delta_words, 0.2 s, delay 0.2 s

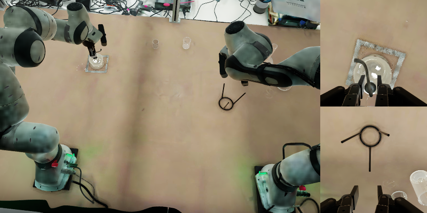R 422 978 601, 38 92 -8, 7 5 100, 36. L -354 1129 854, 0 100 0, 26 0 -97, 24. Camera 1211, 2 90 43, 100 -2 0

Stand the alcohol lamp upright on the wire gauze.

R close 1 L left 2 down 2 near 1 ccw 1 open 41
